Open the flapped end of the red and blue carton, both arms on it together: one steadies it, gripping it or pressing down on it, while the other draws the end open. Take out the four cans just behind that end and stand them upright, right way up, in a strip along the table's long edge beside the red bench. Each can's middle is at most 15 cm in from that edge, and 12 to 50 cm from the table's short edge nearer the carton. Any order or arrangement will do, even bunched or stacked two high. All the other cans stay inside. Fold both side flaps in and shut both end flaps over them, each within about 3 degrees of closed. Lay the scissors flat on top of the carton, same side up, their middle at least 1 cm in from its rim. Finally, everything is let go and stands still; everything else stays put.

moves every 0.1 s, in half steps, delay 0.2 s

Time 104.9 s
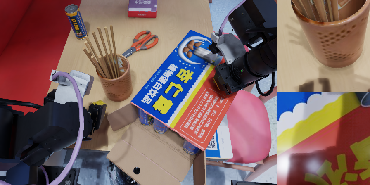C559 R550609322485594532592501540000 L467602307521558579593512466061

R500504500 L533490473509496504500
R500504500 L552490466510498505500
R500504500 L558500465515496505500
R500504500 L556506469518492503500
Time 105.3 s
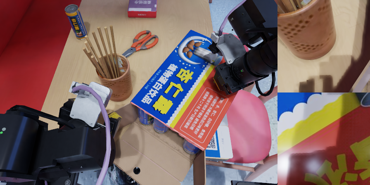C559 R550609322485594532592501540000 L476604301524560576591514461061

R500504500 L550500475521490499500
R500504500 L554502481526486496500
R500504500 L556508485529484494500
R500504500 L548508490529486494500
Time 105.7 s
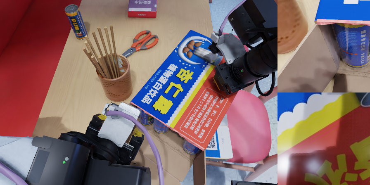C559 R550609322485594532592501540000 L487610293521559578590519461061

R500504500 L548512494531484489500
R500504500 L549510501532484483500
R500504500 L545506501532486483500
R500504500 L540506504529488482500
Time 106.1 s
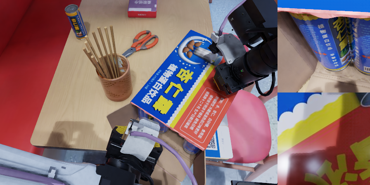C559 R550609322485594532592501540000 L497616290516553584593520470061

R500504500 L533498508527490479500
R500504500 L531496509525490480500
R500504500 L527494510524492486500
R500504500 L519488508521496492500
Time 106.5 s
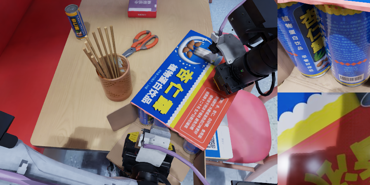C559 R550609322485594532592501540000 L503621290514546588597514478061

R500504500 L512486509520496495500
R500504500 L509486511520496495500
R500504500 L512488512519496496500
R500504500 L508490514520496498500
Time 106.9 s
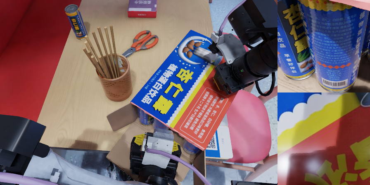C559 R550609322485594532592501540000 L507624290514541590598504483061

R500504500 L508490514519496496500
R500504500 L508488514520496498500
R500504500 L504486511517498501500
R500504500 L500482512516500504500
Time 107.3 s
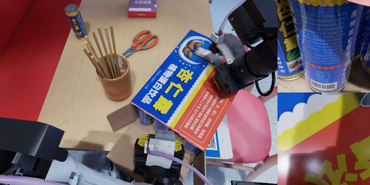C559 R550609322485594532592501540000 L509625291514539591599499486061

R500504500 L497480511516502507500
R500504500 L495480510515502510500
R500504500 L492482510516502511500
R500504500 L492482510516502511500
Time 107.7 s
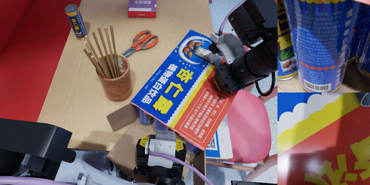C559 R550609322485594532592501540000 L510626291514537592599495487061

R500504500 L492484510514502512500
R500504500 L492488507510502513500
R500504500 L493494504505500509500
R500504500 L497498502504500507500
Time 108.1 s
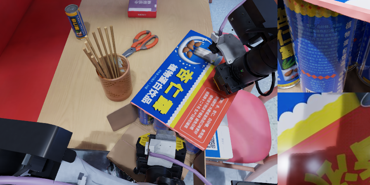C559 R550609322485594532592501540000 L510624292514533593599497487061

R500504500
R500504500
R500504500
R500504500
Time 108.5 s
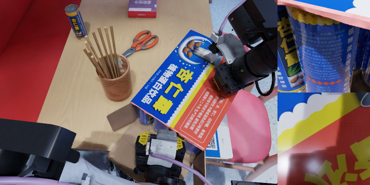C559 R550609322485594532592501540000 L509623292513531594599502486061

R500504500
R500504500 L505500513496500498494
R500504500 L508500528497500499494
R500504500 L508500537
R500504500 L509496539
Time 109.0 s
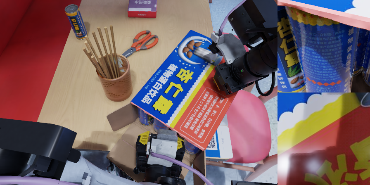C559 R550609322485594532592501540000 L510624293512531594599502487057

R500504500 L512490523499502494500
R500504500 L514486515498504492500
R500504500 L512488512498504492500
R500504500 L508490514498504492500
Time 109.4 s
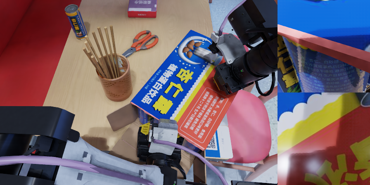C559 R550609322485594532592501540000 L510625299510532594599505488056

R500504500 L508490516498502492500
R502504499 L508490516498502492500
R500504500 L509490515498502492500
R500504500 L508490516498502492500
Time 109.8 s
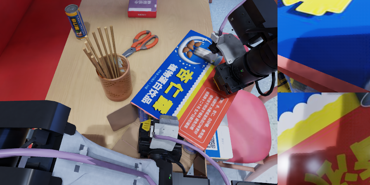C559 R550609322485594532592501540000 L510625302510531594599505488056

R500504500 L509490515497502490500
R500504500 L509490511497502490500
R500504500 L508488505497504490500
R500504500 L505490501497502490479
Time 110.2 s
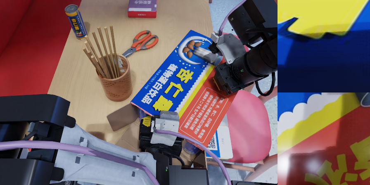C559 R550609322485594532592501540000 L511625304510531595599506488056

R500504500 L503490501495502491479
R500504500 L503490501495502491484
R500504500 L504490500495502491484
R500504500 L503490501498502492484
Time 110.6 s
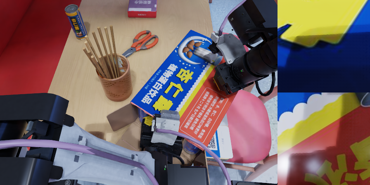C559 R550609322485594532592501540000 L511625305511531595599505487051

R500504500 L503490501499500494490
R500504500 L501492502
R500504500 L501492502
R500504500 L501492502
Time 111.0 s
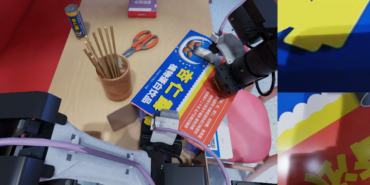C559 R550609322485594532592501540000 L511625305512533594599504486051

R500504500 L501492502
R500504500 L501492502
R500504500 L501492502
R502504499 L501494502
R500504500 L501494502
R500504500 L501494502
R500504500 L499492487
R500504500 L497492472
R500504500 L492492456503502498490
R502504499 L487492443506506499490
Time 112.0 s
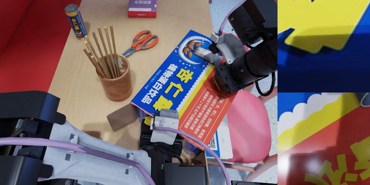C559 R550609322485594532592501540000 L511625304512535593599502486051

R500504500 L475492424511516503490
R500504500 L467492406511524507490
R500504500 L457490390512534509490
R500504500 L500500500500500500490
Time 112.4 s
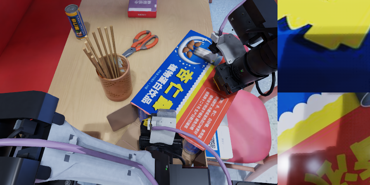C559 R550609322485594532592501540000 L511625303511536592599496490050

R500504500 L500500500500500500490
R501504502 L521500534498494497490
R501504502 L514502524
R501504502 L516502504
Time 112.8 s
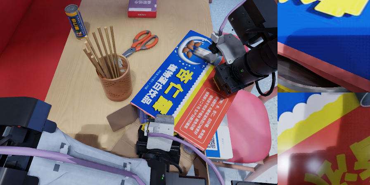C559 R550609322485594531591501540000 L510625300514537592599496486050

R501504502 L510500501
R501504502 L510500501
R501504502 L509500499
R501504502 L509500499
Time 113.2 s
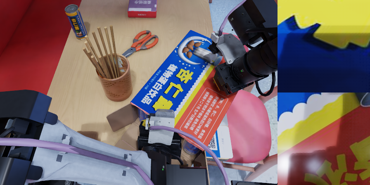C559 R550609322485594531591501540000 L511625303512538592599495489050

R501504502 L509500499
R501504502 L506500499
R501504502 L504500500
R501504502 L503500498
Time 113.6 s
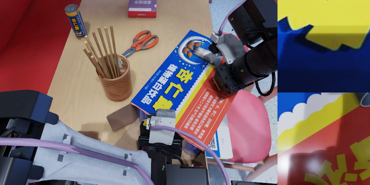C559 R550609322485594531591501540000 L511625303513538592599495488050

R501504502
R503504501
R501504502
R501504502
